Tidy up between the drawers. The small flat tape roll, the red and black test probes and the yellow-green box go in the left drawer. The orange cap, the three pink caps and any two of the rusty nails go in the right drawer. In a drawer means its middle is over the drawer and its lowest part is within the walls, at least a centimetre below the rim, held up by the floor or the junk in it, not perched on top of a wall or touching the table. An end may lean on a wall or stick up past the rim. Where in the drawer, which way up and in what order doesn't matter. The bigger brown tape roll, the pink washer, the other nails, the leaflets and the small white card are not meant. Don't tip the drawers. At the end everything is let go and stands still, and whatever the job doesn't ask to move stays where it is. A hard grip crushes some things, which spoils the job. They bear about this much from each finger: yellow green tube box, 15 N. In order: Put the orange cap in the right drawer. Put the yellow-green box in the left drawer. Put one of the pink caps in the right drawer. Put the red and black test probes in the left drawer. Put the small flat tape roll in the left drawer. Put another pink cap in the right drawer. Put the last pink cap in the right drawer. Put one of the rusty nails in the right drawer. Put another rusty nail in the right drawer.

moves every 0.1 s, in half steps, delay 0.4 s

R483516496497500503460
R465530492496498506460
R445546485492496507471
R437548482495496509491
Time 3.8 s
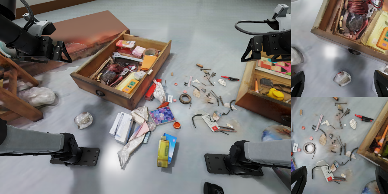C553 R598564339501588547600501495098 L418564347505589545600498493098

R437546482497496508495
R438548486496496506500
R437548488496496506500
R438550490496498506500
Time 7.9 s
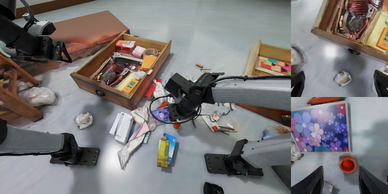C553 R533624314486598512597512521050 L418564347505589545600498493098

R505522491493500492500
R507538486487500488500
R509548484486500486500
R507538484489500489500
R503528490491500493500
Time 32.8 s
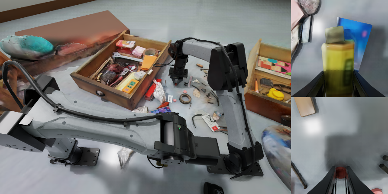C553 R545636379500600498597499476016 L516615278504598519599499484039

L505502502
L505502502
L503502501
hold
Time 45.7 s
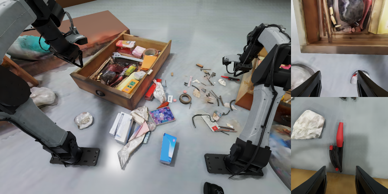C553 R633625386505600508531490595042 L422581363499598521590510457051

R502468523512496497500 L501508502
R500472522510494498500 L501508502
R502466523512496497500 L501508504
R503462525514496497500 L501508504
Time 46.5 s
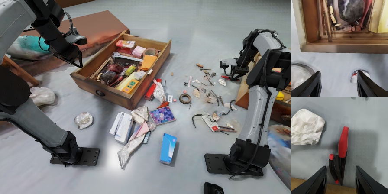C553 R633632386503600503528496596042 L422581363499598520589510456051

R504458520516498496500
R501464514512498497500
R501466514512498497500
R503468512510500498500
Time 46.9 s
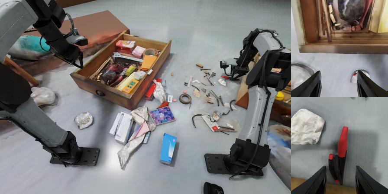C553 R633631387503600504528495596042 L422582363499598519589509456051

R502470510510500498500
R503480507506500498500
R501492504
R500504500
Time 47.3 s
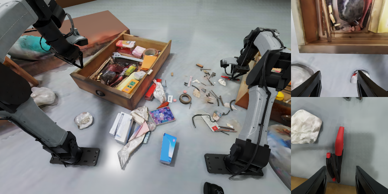C553 R633630388503600506527493596042 L422582363499598519589509456051

R499512496
R500514494
R500514494
R500516494
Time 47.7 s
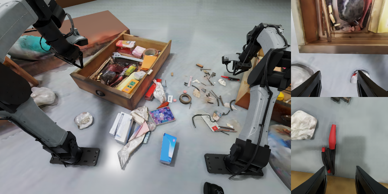C553 R634625390504599511527488596042 L422582363499598519589509456051

R499514496
R499518496
R499518496
R501516497
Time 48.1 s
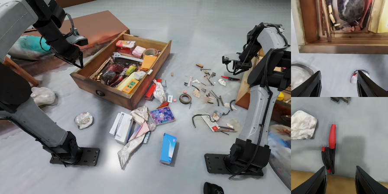C553 R634624390504599512527488596042 L422582363499598519589509456051

R501514497
R501512497
hold
hold
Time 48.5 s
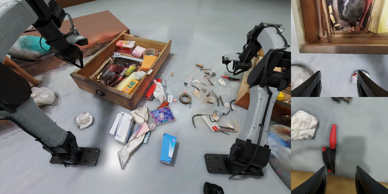C553 R634625389504599511527488596042 L422582363499598519589509456051

hold
hold
hold
R500496500
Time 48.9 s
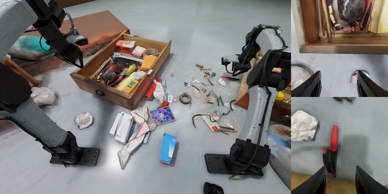C553 R634627389503600509527490596042 L422582363499598519589509456051

R500496500
R501494502
R501492504
R502488506
R502488506
R500504496499510503500
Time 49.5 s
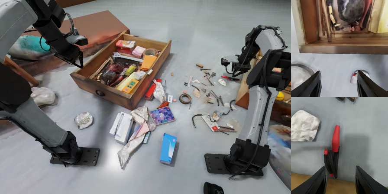C553 R633628388503600508527491596042 L422582363499598519589509456051

R497516488493520505500
R493524483490522506500
R493532483488518507500
R493538483488510507500
R494544485488506507500
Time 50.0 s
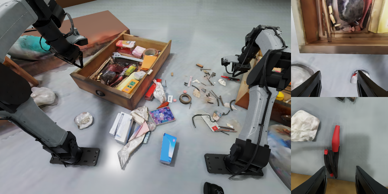C553 R633627388503600508528491596042 L422582363499598519589509456051

R492544486488504507500
R492542486488504507500
R492544484487504505500
R492542486487502505500
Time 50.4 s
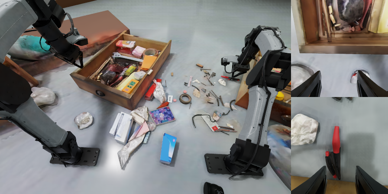C553 R633628388503600507535493594042 L422582363499598519589509456051

R494538485489502504500
R495536487490502506500
R495530487491502506500
R493528488491502506500
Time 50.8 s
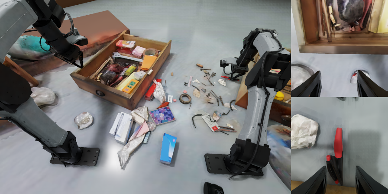C553 R633631387502600504536495593042 L422582363499598519589509456051

R494526490491502504500
R494524490491502504500
R496524489491502506500
R495520487493502503495
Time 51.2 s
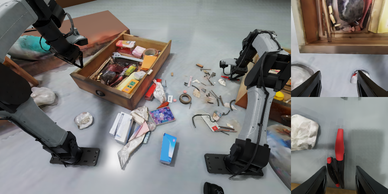C553 R633633387501600503536497593042 L422582363499598519589509456051

R494510491496500501495
R496502495498500501492
R500496500500500500492
R499496498500500500492
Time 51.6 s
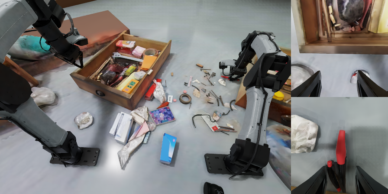C553 R633635386500600501536499593041 L422582363499598519589509456051

R499496498500500500492
R500498500500500500492
R500498500500500500492
R500498500500500500492
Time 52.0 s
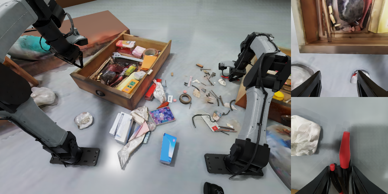C553 R632636385500600499537501593031 L422582363499598519589509456051

R500498500500500500495
R500498500500500500495
R500496500500500500506
hold
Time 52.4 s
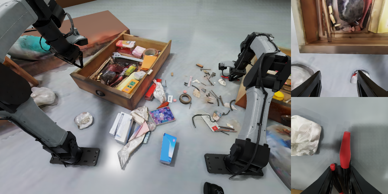C553 R632636385500600499537501593025 L422582363499598519589509456051

hold
R501500504
R501502504
R501502504
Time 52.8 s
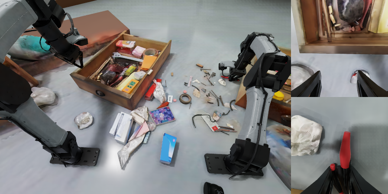C553 R632636385500600498537502593025 L422582363499598519589509456051

R501504502
R500506500
R499508498
R499508498
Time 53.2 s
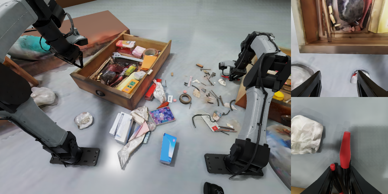C553 R632635385500600499537501593025 L422582363499598519589509456051

R499508498
R499508498
R499508498
R500506500
hold
R501500504
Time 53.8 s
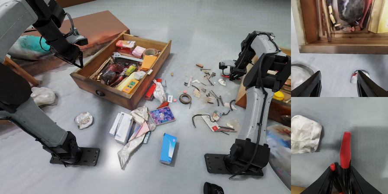C553 R632635386500600499537501593025 L422582363499598519589509456051

R501498504
hold
hold
R501496502
